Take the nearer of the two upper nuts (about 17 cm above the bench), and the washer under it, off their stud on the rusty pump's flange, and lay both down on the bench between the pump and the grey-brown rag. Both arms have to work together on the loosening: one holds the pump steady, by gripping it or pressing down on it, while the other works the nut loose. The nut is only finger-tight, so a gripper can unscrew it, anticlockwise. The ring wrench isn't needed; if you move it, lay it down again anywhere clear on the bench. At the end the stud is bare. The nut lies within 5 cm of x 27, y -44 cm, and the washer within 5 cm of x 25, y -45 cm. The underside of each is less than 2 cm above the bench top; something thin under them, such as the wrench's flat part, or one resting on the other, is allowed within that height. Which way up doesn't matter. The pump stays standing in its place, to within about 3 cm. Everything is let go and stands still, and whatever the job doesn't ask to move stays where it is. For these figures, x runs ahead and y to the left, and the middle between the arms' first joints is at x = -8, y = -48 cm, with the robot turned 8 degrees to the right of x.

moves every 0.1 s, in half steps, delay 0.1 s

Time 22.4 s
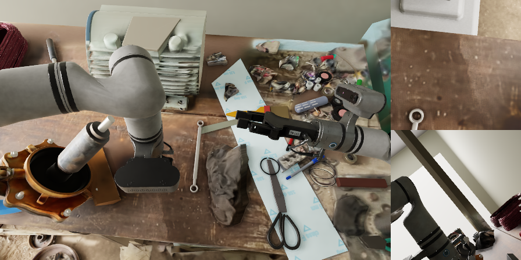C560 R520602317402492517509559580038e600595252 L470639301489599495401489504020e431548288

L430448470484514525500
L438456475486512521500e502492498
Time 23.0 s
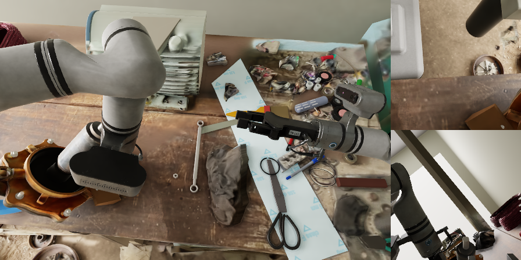C560 R520602317402492517509559580038e600595252 L450627293465592482407469522020e432544287

L441466481484510519500
L437466481482512521500
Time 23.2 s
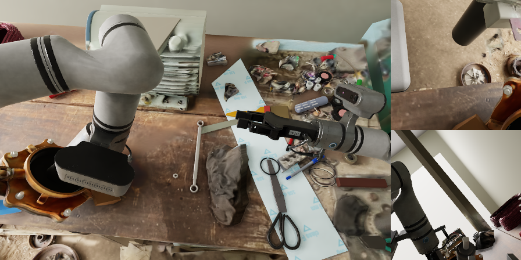C560 R520602317402492517509559580038e600595252 L444624291459589479410465527020e432544287

L447472484487510517500e506478497
L447472486483512517500e510478497
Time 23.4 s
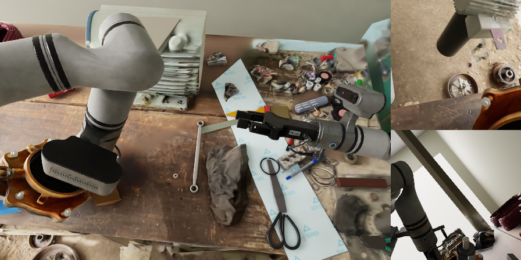C560 R520602317402492517509559580038e600595252 L438621289452584476414460533020e433542287

L441468487478514520500
L459478491487508515500
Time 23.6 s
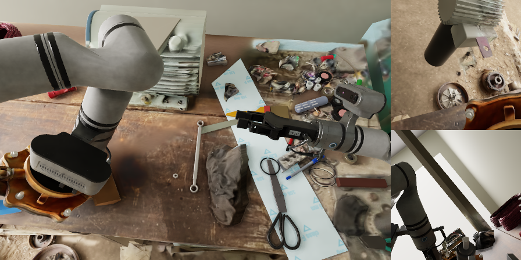C560 R520602317402492517509559580038e600595252 L432618287445579472419458541020e433541287

L460484495485508517500
L448482494476512520500e524504506
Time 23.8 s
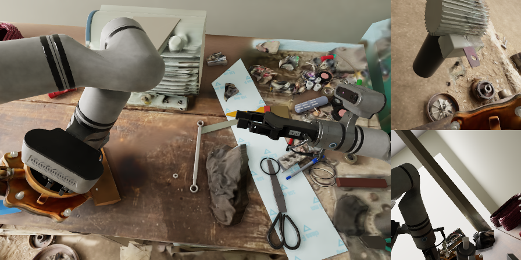C560 R520602317402492517509559580038e600595252 L428617287441574470422456545020e435542287

L442490493476512522500e521512508
L452498494480510518500
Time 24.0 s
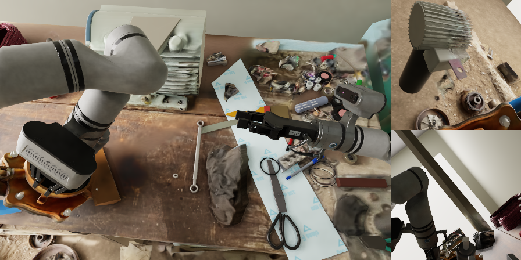C560 R520602317402492517509559580038e600595252 L422616286433567466428455553020e437543288

L462502495485506515500
L470508494491502507500
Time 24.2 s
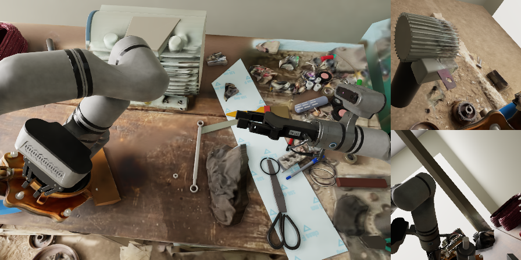C560 R520602317402492517509559580038e600595252 L418616286429561464432454557020e438545288

L477512492
L480512494
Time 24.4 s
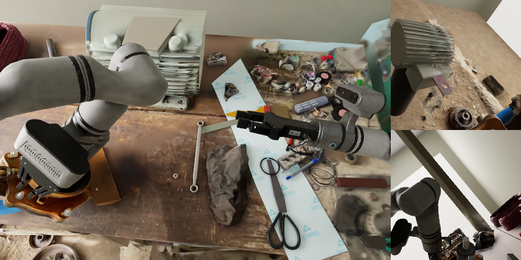C560 R520602317402492517509559580038e600595252 L416617285428560464433454558020e437547288

L484508497
L486506497
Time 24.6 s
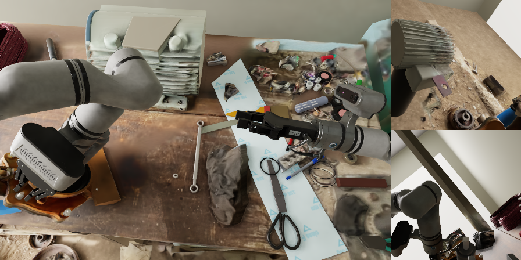C560 R520602317402492517509559580038e600595252 L414618285428560464433454558020e435547288

L488506495
L488508495
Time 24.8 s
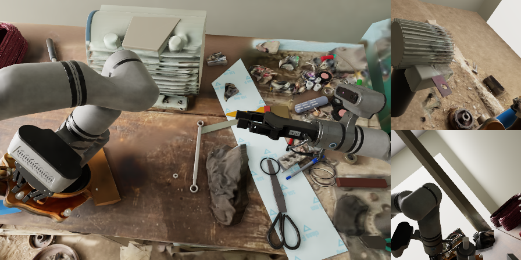C560 R520602317402492517509559580038e600595252 L413619284428560464433454558020e434547288

L488508495
L490504497
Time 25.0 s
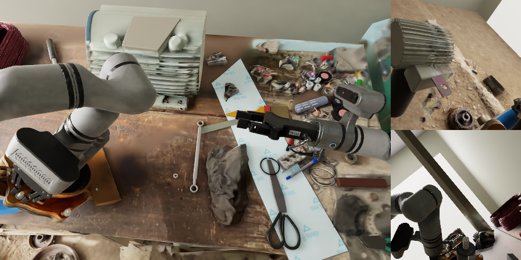C560 R520602317402492517509559580038e600595252 L412620284428560464433454558020e433547288

L494500500
hold
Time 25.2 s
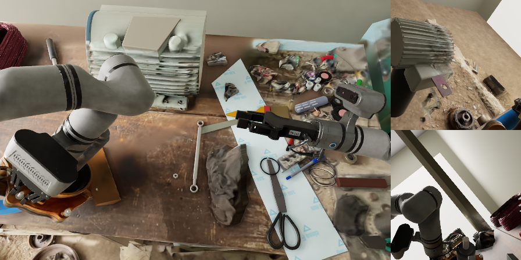C560 R520602317402492517509559580038e600595252 L412620284428560464433454558019e433547288

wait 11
L496500500500500502492
L496500500500500502492
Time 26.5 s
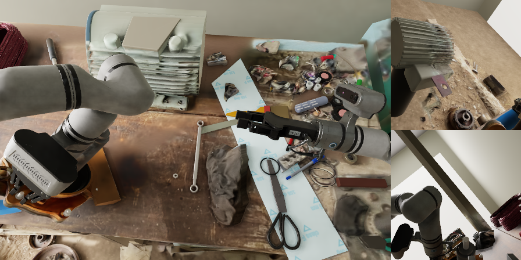C560 R520602317402492517509559580038e600595252 L412620284428560464433454558017e433547288

L498500498500500500489
L500500498500500500491
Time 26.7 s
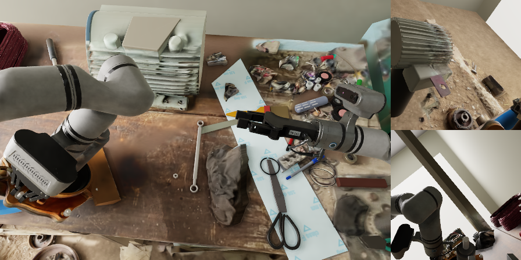C560 R520602317402492517509559580038e600595252 L411620284428560464433454558011e433547288

L500500498500498500492
L500500498500500500495
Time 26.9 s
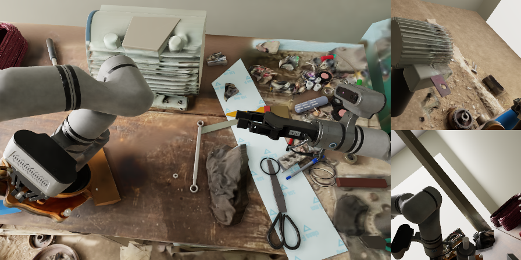C560 R520602317402492517509559580038e600595252 L411620284428560464433454558011e433547288

L500500498500500500495
hold
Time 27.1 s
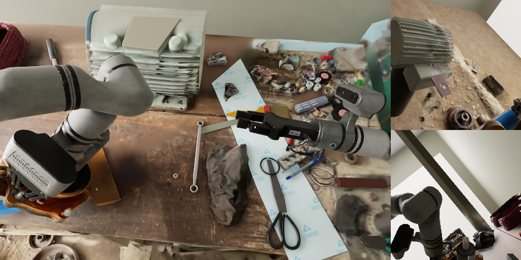C560 R520602317402492517509559580038e600595252 L411620284428560464433454558011e433547288

hold
L506496502
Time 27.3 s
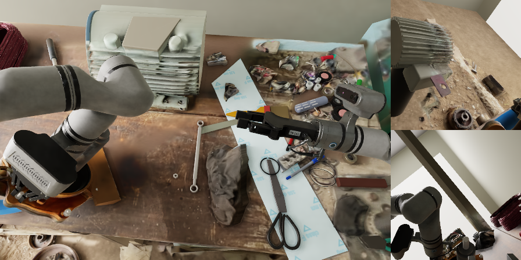C560 R520602317402492517509559580038e600595252 L411620284428560464433454558011e433547288

L510492505
L519484508
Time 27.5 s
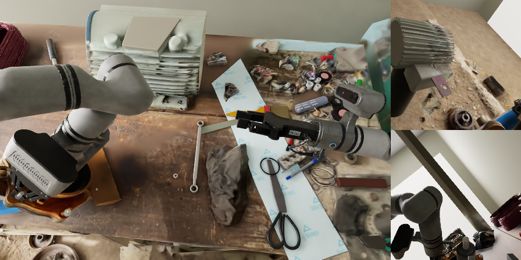C560 R520602317402492517509559580038e600595252 L412620284429560463432454557011e433547288

L527480510
L544482506506500495490
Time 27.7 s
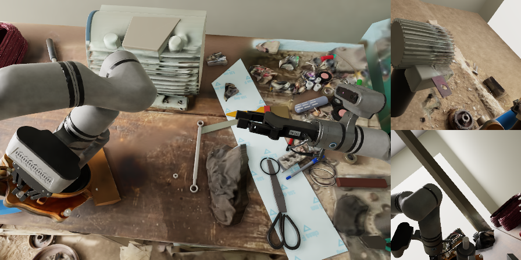C560 R520602317402492517509559580038e600595252 L414618284428559463432454557011e435546288

L558486501513498489490
L560498499520494482490
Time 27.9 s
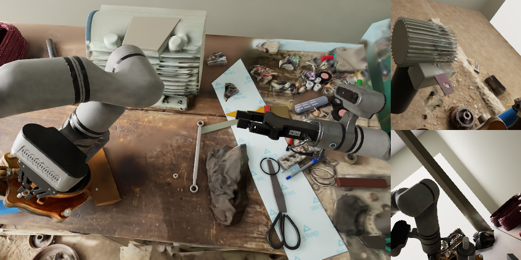C560 R520602317402492517509559580038e600595252 L420616284431563465430454554011e436545288

L558512499526490478490
L564524503528486476490
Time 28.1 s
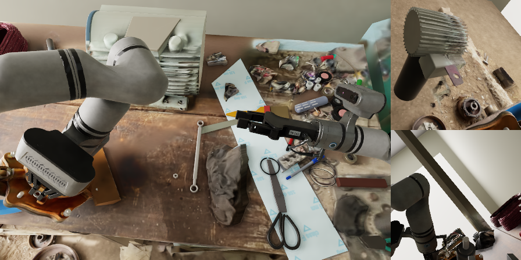C560 R520602317402492517509559580038e600595252 L425618283437571468425454547011e435542287

L570528508526488474490
L546518508515494483490
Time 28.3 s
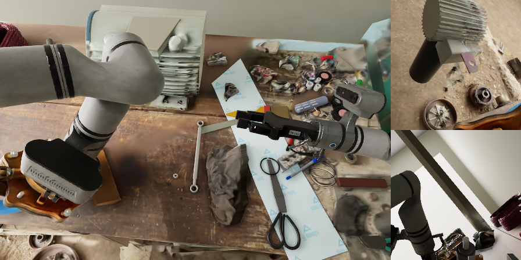C560 R520602317402492517509559580038e600595252 L432621284445579472418457539011e433540286

L545518510513494485490
L561526513518490481490
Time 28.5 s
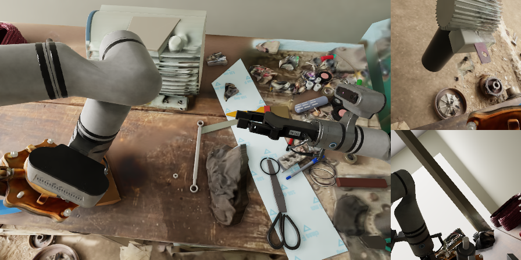C560 R520602317402492517509559580038e600595252 L435623284449582474416459535011e433539286

L561526513518492481490
L559526515515492483490
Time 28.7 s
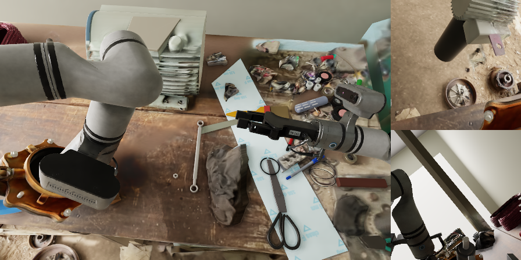C560 R520602317402492517509559580038e600595252 L442626285456587477412463529011e432539286

L565528519516490481490
L570532522516490481490
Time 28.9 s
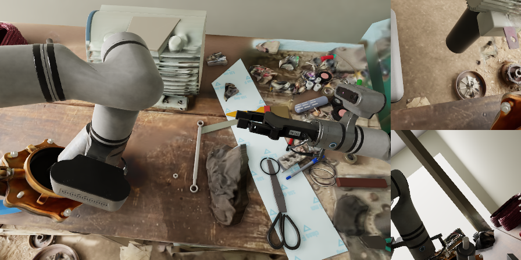C560 R520602317402492517509559580038e600595252 L448628287462590480408467523011e433540286

L568532524516490481490
L568532524516490481490
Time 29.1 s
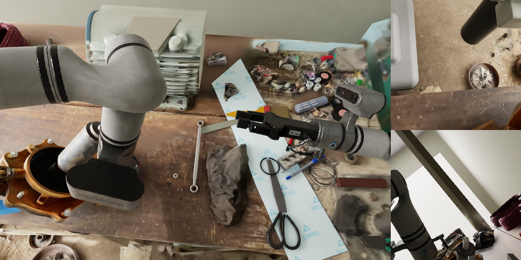C560 R520602317402492517509559580038e600595252 L455632289469594484406472517011e433540286

L566532523516490481490
L545522516509496489490
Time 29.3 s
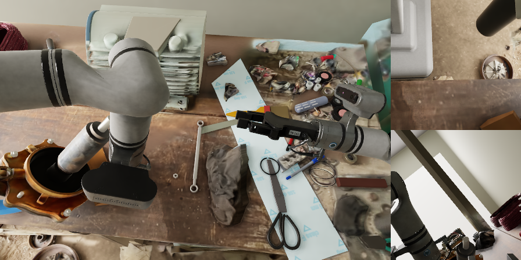C560 R520602317402492517509559580038e600595252 L461635291476596488403477512011e434541287

L543522518509494487490
L556530523511490483490
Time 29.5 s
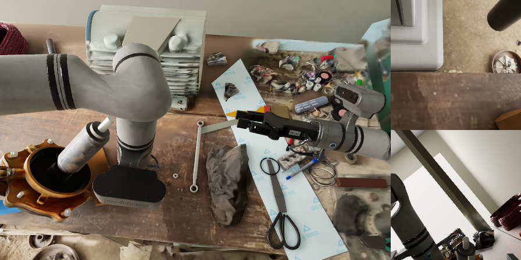C560 R520602317402492517509559580038e600595252 L465637293479597489402480509011e434543287

L564534525514490481490
L562538523512490481490
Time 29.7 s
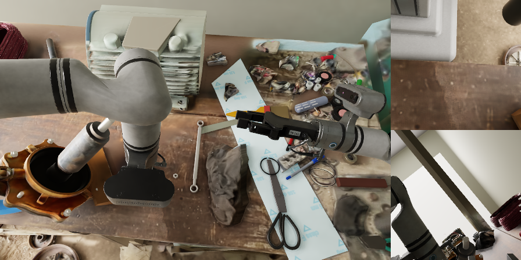C560 R520602317402492517509559580038e600595252 L471641295486599493401486503011e434544287

L560542523512490479490e492538505
L556542523512490481490e492542505
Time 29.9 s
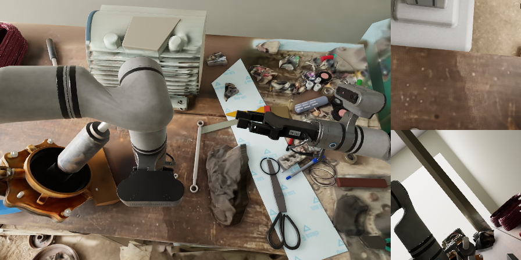C560 R520602317402492517509559580038e600595252 L477645297493600497400493499011e434548288

L545546518507494487490
L535546513502498494490
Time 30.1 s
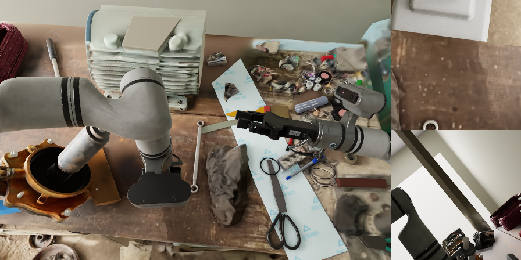C560 R520602317402492517509559580038e600595252 L481649299499600499400499496011e434552289

L525542510
L523532508502500498490
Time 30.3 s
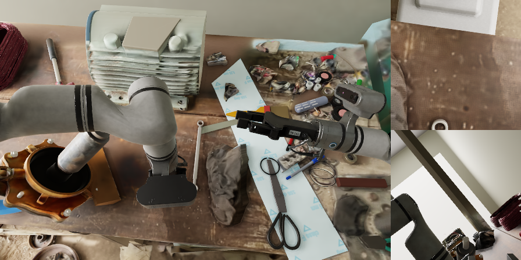C560 R520602317402492517509559580038e600595252 L484654300499600499400499495011e436555289

L518524505
L512520505
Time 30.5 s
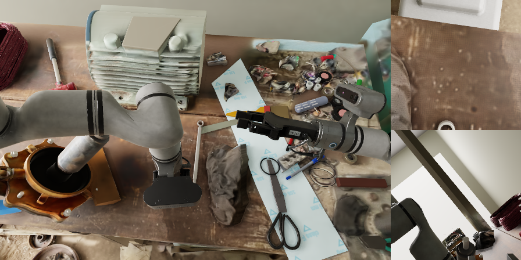C560 R520602317402492517509559580038e600595252 L485656301499600500400499495011e437556290

L508518505
L506516502
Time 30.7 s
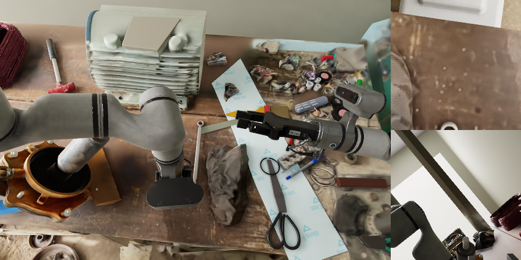C560 R520602317402492517509559580038e600595252 L486658301499600500400499495011e438558290

L504516502
L504514502
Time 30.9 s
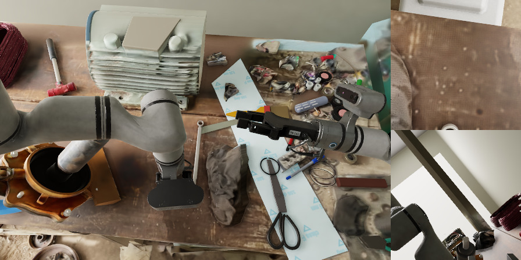C560 R520602317402492517509559580038e600595252 L486660301499600500400499495011e438559290

L506514504
L506512502
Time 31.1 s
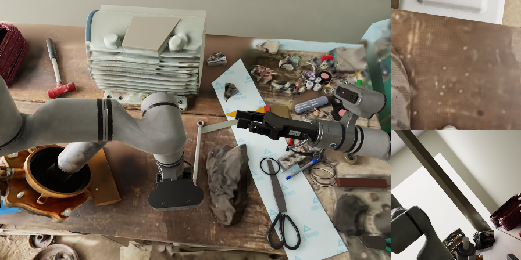C560 R520602317402492517509559580038e600595252 L486661301499600500400499495011e439560290

L504506502
L504500502
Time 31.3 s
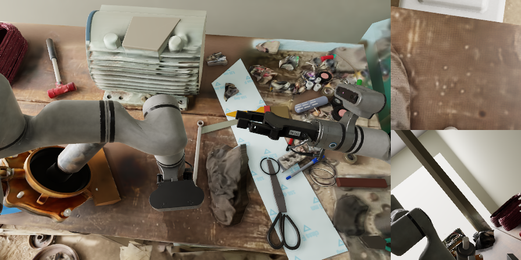C560 R520602317402492517509559580038e600595252 L486662301499600500400499495011e439560290

L504498502
L504498502
L504498502
L504498502
L504500502
hold
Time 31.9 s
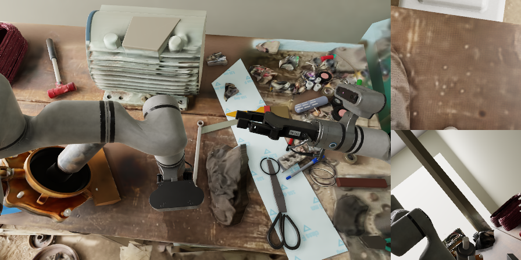C560 R520602317402492517509559580038e600595252 L486662301500600500400500495011e439560290

L502500502500502498514
L502498502500500498513
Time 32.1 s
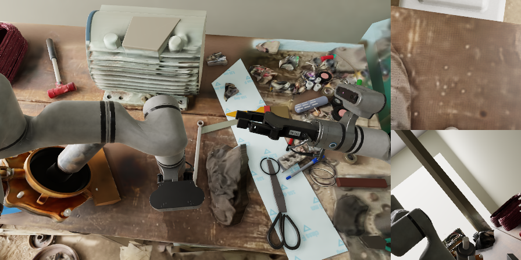C560 R520602317402492517509559580038e600595252 L487662301500600500400500496012e439560290

L498500500500498500510
hold
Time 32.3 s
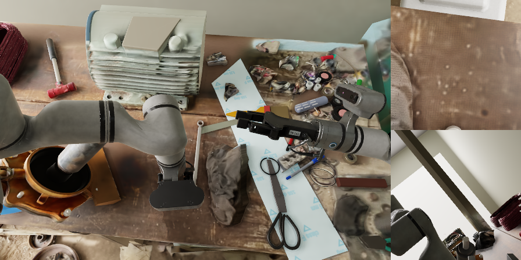C560 R520602317402492517509559580038e600595252 L487662301500600500400500495022e439560290

hold
hold
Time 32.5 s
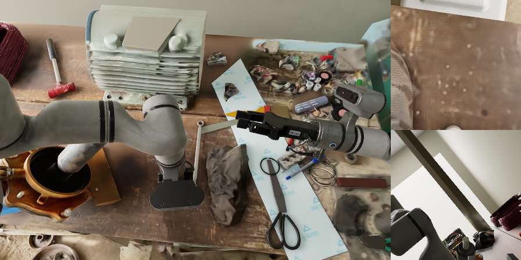C560 R520602317402492517509559580038e600595252 L487662301500600500400500495022e438560290

hold
L498482500
L500466500
L504438504
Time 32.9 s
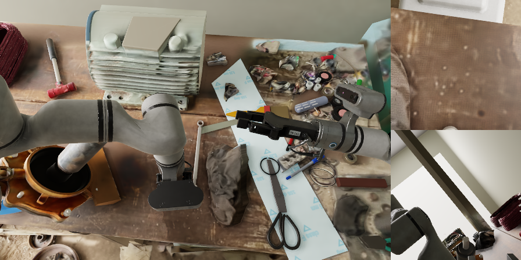C560 R520602317402492517509559580038e600595252 L486659301500600500400500495022e438558290

L504420504
L503402510
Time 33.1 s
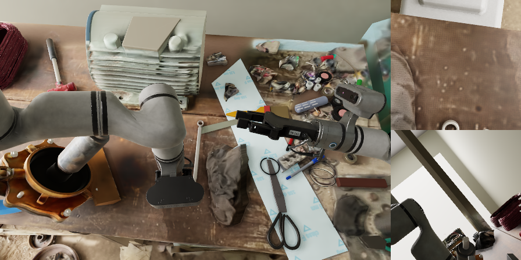C560 R520602317402492517509559580038e600595252 L486652301500600500400500495022e437554289

L503394510
L503404512
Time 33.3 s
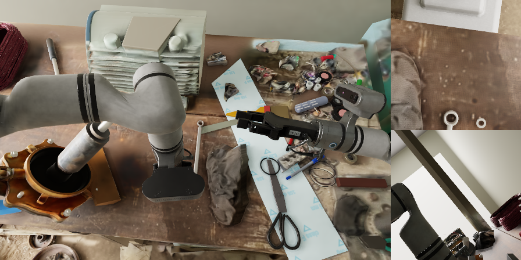C560 R520602317402492517509559580038e600595252 L486641302500600500400500495022e437548289

L503416512
L502454506e500488498
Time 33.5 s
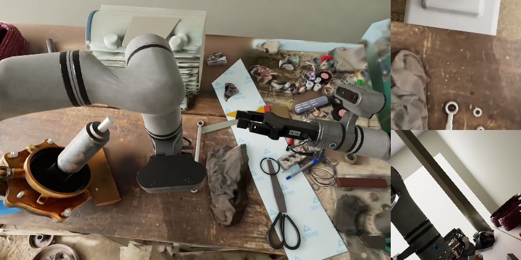C560 R520602317402492517509559580038e600595252 L486633303500600500400500495022e437544288

L504482502e500502500
hold
